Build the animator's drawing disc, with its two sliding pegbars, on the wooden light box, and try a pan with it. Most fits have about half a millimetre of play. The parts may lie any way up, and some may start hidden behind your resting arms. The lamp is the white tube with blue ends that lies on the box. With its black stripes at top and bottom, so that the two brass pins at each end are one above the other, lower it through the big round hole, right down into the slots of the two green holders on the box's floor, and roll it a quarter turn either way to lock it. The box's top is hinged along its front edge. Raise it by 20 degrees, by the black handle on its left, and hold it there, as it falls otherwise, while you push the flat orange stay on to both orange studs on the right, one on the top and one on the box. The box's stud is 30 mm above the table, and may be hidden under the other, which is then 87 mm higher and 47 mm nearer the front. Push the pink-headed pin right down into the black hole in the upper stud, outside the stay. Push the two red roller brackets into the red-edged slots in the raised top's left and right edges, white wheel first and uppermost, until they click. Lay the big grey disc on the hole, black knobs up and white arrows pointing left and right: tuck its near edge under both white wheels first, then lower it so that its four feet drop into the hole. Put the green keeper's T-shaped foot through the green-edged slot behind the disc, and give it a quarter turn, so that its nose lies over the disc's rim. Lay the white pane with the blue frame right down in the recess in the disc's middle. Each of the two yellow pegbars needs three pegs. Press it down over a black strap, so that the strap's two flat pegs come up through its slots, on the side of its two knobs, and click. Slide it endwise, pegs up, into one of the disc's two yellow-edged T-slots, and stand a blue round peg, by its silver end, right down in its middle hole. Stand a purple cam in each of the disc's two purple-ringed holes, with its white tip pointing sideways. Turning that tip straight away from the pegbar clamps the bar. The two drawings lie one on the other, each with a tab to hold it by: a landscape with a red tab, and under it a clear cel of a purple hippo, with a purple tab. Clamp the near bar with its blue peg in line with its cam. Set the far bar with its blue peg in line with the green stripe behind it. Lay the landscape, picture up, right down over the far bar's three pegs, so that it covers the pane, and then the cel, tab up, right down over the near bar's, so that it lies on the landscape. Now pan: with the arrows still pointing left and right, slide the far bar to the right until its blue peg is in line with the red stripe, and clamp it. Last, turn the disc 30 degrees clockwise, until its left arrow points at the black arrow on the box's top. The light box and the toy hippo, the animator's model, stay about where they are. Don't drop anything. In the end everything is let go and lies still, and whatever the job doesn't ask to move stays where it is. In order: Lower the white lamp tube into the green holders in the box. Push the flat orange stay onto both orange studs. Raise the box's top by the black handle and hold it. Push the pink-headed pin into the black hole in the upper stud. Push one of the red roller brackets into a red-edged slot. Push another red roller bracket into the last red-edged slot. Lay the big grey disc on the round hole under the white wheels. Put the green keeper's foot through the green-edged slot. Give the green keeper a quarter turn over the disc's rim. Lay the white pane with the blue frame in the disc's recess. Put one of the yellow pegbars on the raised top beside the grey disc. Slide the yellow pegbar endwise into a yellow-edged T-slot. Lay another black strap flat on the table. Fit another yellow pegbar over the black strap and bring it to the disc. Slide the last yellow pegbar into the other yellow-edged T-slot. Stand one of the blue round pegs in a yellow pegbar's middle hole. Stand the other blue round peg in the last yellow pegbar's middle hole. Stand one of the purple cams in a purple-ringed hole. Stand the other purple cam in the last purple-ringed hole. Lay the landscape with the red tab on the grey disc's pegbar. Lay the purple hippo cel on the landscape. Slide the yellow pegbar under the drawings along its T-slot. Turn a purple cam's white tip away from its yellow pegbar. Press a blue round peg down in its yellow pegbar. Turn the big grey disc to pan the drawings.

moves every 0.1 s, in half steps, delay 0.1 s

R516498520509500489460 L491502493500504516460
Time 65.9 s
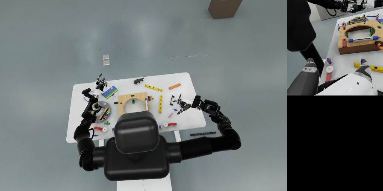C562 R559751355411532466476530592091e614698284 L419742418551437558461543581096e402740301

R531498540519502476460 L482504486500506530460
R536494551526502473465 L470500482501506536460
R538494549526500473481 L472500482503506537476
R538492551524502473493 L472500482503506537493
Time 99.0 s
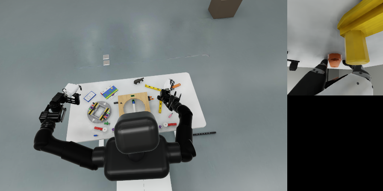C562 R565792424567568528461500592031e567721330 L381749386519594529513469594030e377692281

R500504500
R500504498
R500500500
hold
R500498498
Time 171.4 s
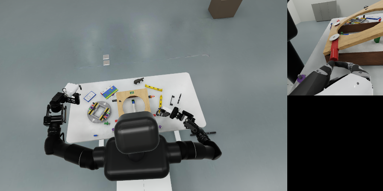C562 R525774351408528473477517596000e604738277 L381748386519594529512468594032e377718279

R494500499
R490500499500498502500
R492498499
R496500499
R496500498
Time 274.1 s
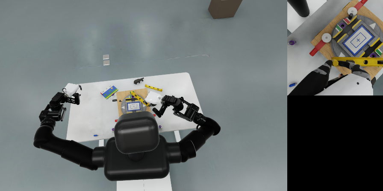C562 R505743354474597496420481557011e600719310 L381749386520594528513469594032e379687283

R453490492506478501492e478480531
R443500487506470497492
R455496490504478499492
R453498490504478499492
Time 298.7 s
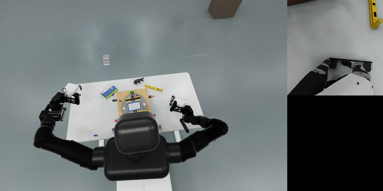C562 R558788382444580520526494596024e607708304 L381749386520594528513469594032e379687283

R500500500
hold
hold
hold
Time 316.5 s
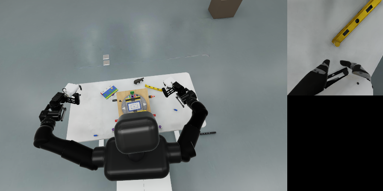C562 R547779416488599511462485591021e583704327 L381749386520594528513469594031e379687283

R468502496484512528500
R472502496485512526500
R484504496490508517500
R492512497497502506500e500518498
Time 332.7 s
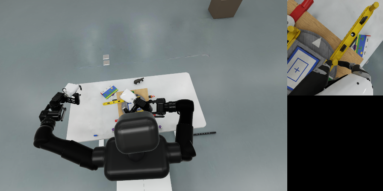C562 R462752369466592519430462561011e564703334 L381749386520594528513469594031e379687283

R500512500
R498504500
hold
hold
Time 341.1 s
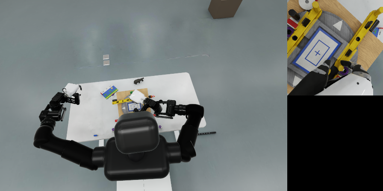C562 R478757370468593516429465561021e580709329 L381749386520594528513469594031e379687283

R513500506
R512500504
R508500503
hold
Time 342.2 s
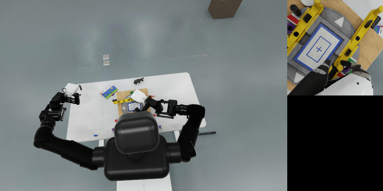C562 R480757371468593516429465561021e581709328 L381749386520594528513469594031e379687283

R510498503
R510500503
R512500504
R514500504
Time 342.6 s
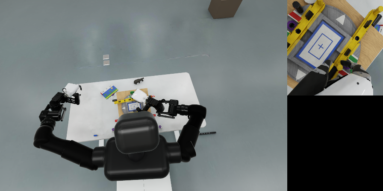C562 R482757371468593516429465561021e583708327 L381749386520594528513469594031e379687283

R510500503
R510500503
R510500501
R512500504
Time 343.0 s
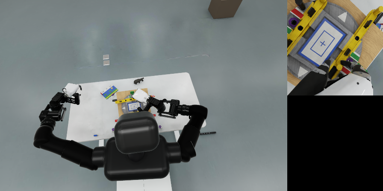C562 R484756372468593516429465561021e584708326 L381749386520594528513469594031e379687283

R510500503
R510500503
R512500504
R514500504
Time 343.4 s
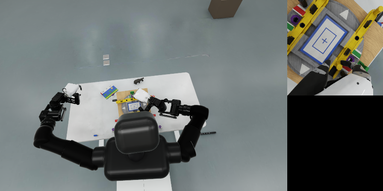C562 R485756372468593516429465561021e585707326 L381749386520594528513469594031e379687283

R510500503
R510500501
R512500502
R514502502
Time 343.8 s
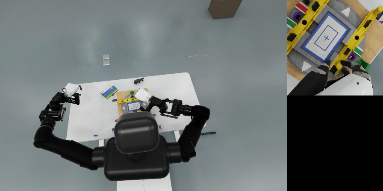C562 R487756373467593516429465561021e587707325 L381749386520594528513469594031e379687283

R510502503
R510500501
R512500504
R514500504
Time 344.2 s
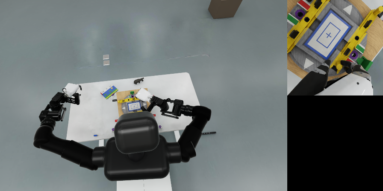C562 R489756373467593516429465561021e588707324 L381749386520594528513469594031e379687283

R510502503
R510502503e507508493
R512502502
R516504502
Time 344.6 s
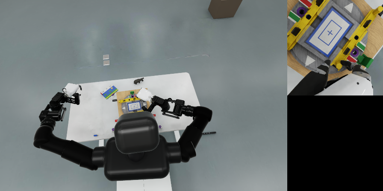C562 R491756373467593517429464561021e590707323 L381749386520594528513469594031e379687283

R512502502
R506502503
hold
hold
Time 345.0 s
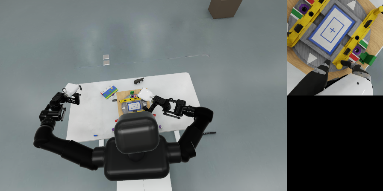C562 R492756374468593516429465561021e591707322 L381749386520594528513469594031e379688283

hold
Le488524484
Le481550475
L493506495e481560475
L485518488e485564478
L477530479491494505500e487572476
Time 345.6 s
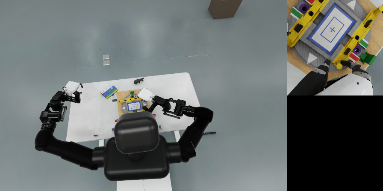C562 R493756374468593516429465561022e591707322 L384744389523592532514464592031e376696281

L469540474489494509500e491586479
L467546472487494508500e496604481
L463544471487492508500e502620484
L455544470487490508500e510634487
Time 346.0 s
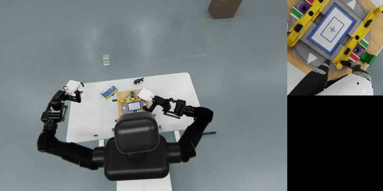C562 R493756374468593516429465561022e591707322 L387743390524591533516463592031e376703281

L448544467487488506500e519646492
L436544466487484506500e529656498
L426546462487480504500e538658503
L417548459488476502500e535638496
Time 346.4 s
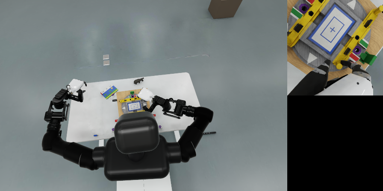C562 R493756374468593516429465561022e591707322 L392742391524592532523463590031e377712283

L407552456486472502500e530618490
L401556453484470500500e524598485
L401556453484470500500e519576480
L409556456484472500500
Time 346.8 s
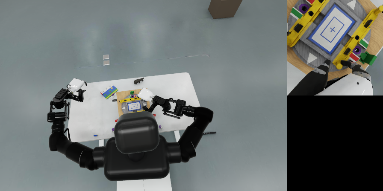C562 R493756374468593516429465561022e591707322 L392741391523592533523462590031e380721285

L423554460484476500500
L428550462485478504500
L428546464485480506500
L430546465485480506500
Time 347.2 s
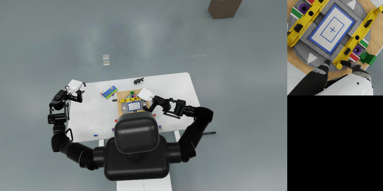C562 R493756374468593516429465561022e591707322 L390743390524591533519462591031e381725284

L428546464485480506500e501520480
L428546464485480506500
L451532474490486503500
R501492496 L473536456490490501488
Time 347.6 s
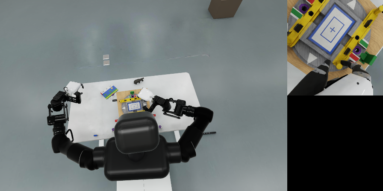C562 R493756374468593516429465561022e591707322 L385746388521593530515466593031e381727282

R501486494 L488540436490492501488
R500486498 L496534449490496501495
R502484498 L496532449490496501500e482486449
R501478494 L500532439490496499500e480482437
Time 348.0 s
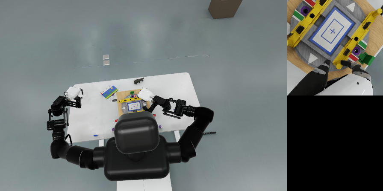C562 R492755373468593516429465561022e591706322 L385752379523594526512471595020e380729275

R501472494 L493542427487496504500
R502482498 L492528453492496503500
R516486502500504500506 L494528453492496503500
R528484504498506500506 L499530441490496501500
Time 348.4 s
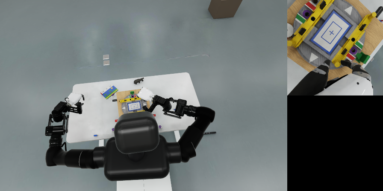C562 R493751371468593516429465561022e592704321 L387757369523595521511476596020e377727265

R535478507500508500500 L503540428488496500500
R524486503 L494528453492496503500
R539494509500508502500 L496528453492498501500
R558498516498510502500 L499528441492496501500
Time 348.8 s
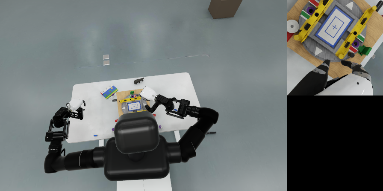C562 R498748372468593517432465564024e596702318 L389762359524596516510481598020e378728256

R574498522498514500500 L503538430488496500500
R548498516500510500500 L498528451492496501500
R547498514500508502500 L496526451492496501500
R558498516498510502500 L500530439490496501500
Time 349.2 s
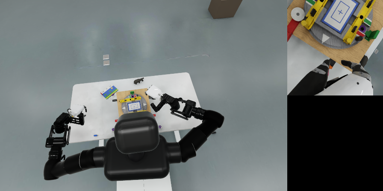C562 R509748375469593518436466569024e601700313 L392767349526596512509485599020e380729248

R576498524498514500500 L501538430488496500500
R548498516500510500500 L496524453492498501500
R551498515500510502500e517502474 L496524453492498503500
R560498516498512502500e520500468 L498528441492496503500
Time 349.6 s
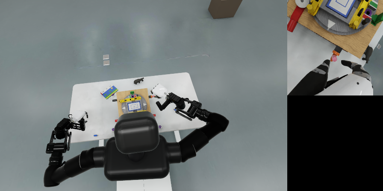C562 R519748378469593519441466573024e605699307 L394773339528596507508491599020e382729241

R578506520496516499500 L501536428490496501500
R549502512498510500500 L494524451492496503500
R549498514500508500500 L494524453492496503500
R560498518500510502500 L498528441492496503500
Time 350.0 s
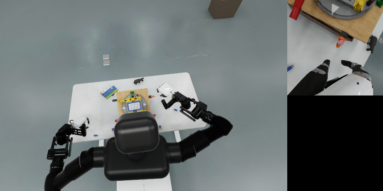C562 R530748381470594519446467577024e608698302 L397778329530596502508495600020e386729233

R576498522500514502500 L501536428490496503500
R549498512498510500500 L494522451492496503500
R549498514498510500500 L494522453492496503500
R560496518500510502500 L496528441490498503500
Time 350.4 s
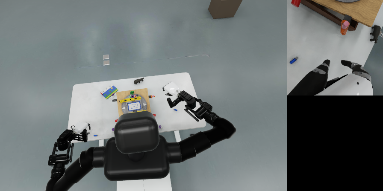C562 R541748384471594520451467581024e610696298 L399783319531595498506500600020e390728226

R574498522500514502500 L499534429488498502500
R576500520498514500500 L492526455494496503500e512474473
R576498520498514500500 L489520478496496503500e499480490
R574498520498514502500 L484520486495500505500
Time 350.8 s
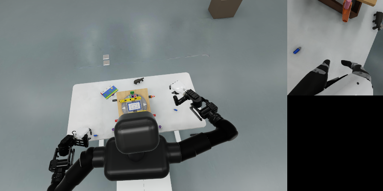C562 R554748388472594521458468585024e611695295 L402788311533594495506503600020e393725221

R574498520498514502500 L483516490497500506500
R576498520500514500500 L483516492497498508500
R574498520500514500500 L483514492497498508500
R500500500500500500500 L500500500500500500500
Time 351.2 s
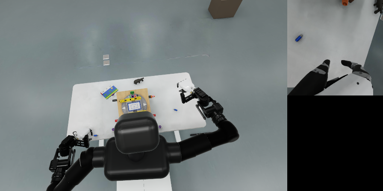C562 R569748392473594523466469589024e612694293 L402790311534594494506504600020e392725221

R500500500500500500500 L500500500
R506500501 L482500496497500508500
R515498506 L480496495497498508500
L483496494499500506500
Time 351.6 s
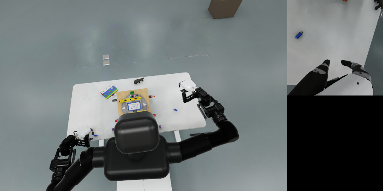C562 R570748393474594523467469589024e612694293 L404789312536593495506503600020e392725221

L485500492499500506500
L483502492497498506500
L483502492497498508500
L485502492497500506500
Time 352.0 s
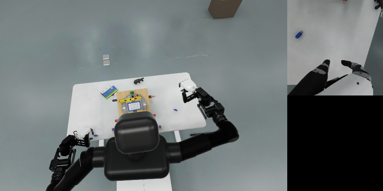C562 R570748393474594523467469589024e612694293 L404789312536593495506503600020e392724221

L491502495
L492502497
L496502498
L498500498
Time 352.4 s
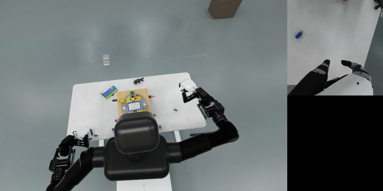C562 R570748393474594523467469589024e612694293 L403789311535594495506503600020e392724221

hold
hold
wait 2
L502494502
L502490502
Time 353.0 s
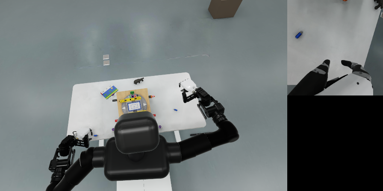C562 R570748393474594523467469589024e612694293 L403789311534594494506504600020e392724221

L499490504
L500490502
L501488504
L502490502
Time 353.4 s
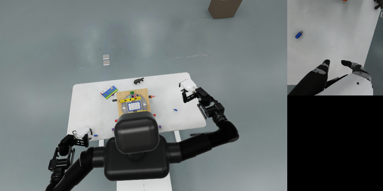C562 R570748393474594523467469589024e612694293 L403787311534594494507504600020e392724221

L500494502
hold
hold
hold
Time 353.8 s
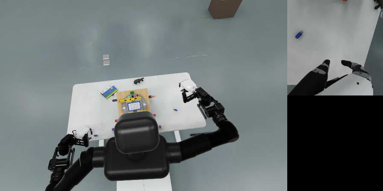C562 R570748393474594523467469589024e612694293 L403786312534594494507504600020e392723221

R524500505500504500500 L515490508506502501500
R547498512498508500500 L530478514510506499500
R563500514498512500500 L527488512508506497500
R561502514498512502500 L515500506506504499500
R553504513498510502500 L510506503
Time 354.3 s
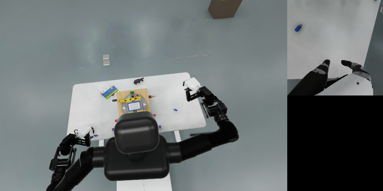C562 R580747395474594524473469591024e612694293 L407783314534594498510499600020e392724221

R533504508 L508504503
R524504505498504500500 L504506502
R524504505 L500508502
R522504505498504500500 L498510502
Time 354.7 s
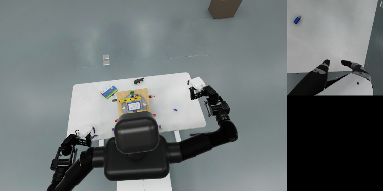C562 R587747397475594525477469592024e612695293 L409785314534594498511498599020e393725221

R516504504 L498510502
R512504504500502502500 L500508502
R510504503500502502500 L500506502
R510506501 L498506502
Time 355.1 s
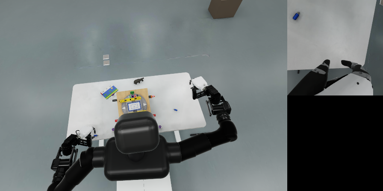C562 R591747398475594525479469593024e611695294 L409786314535594498511498599020e393725221

R510504501498502500500 L498506500
R510504503 L498504500e496492501
R506502503 L498504500e494490501
L498504500
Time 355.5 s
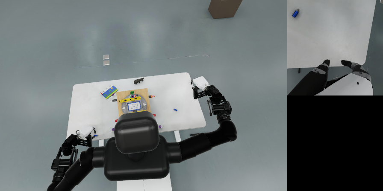C562 R593747399476594525480470593024e611695294 L409787314535594499511497599020e392725221

hold
R498504500
R498504500
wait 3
L500506500
L500512498
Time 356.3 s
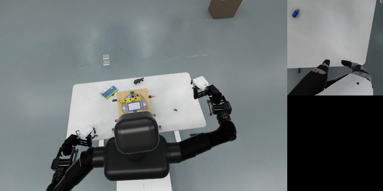C562 R593747399475594525480470593025e611696294 L409787314535594498511498599020e392724221

L500514498
L500508500
L500504500
L500504500
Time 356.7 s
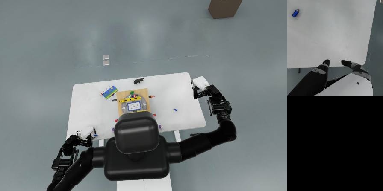C562 R593747399476594525480470593025e611696294 L409789314535594498511498599020e392725222

L500506500
L500504500e494492503
Le494490501
hold
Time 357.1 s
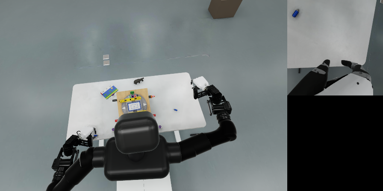C562 R593747399476594525480470593025e611696294 L409790314535594499510497599020e392725222

hold
hold
hold
L498502498500500500482
L498502498500500500482
